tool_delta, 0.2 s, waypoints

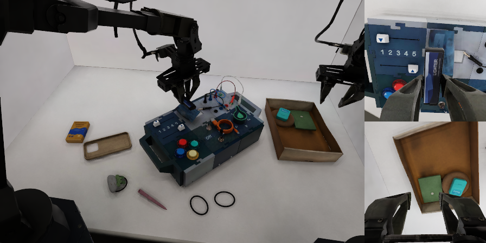R 432 426 486, 2 100 8, -95 -1 31, 44. L 7 418 491, 0 100 -1, 80 0 60, 21. Camera 586, 0 72 69, 100 0 0

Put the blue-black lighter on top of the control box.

R500500500500500500501 L427526506500500531479
